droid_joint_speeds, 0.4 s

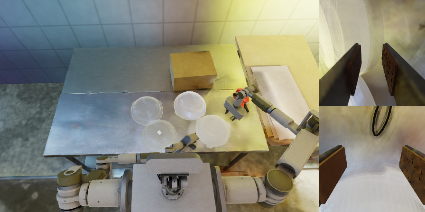R joints -16 42 -73 77 74 84, 541 -463 67, 5 -8 -100, -84 -54 0, 60. L joints 54 92 -83 -2 46 45, 377 -200 54, 43 -64 -64, -35 54 -77, 24. Camera -94 34 1317, 51 0 -86, -2 -100 -2

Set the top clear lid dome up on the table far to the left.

[-0.04, 0.08, 0.06, -0.03, -0.05, -0.17, 0.31, 0.17, 0.19, 0.16, 0.33, 0.15, -0.24, 0.72]
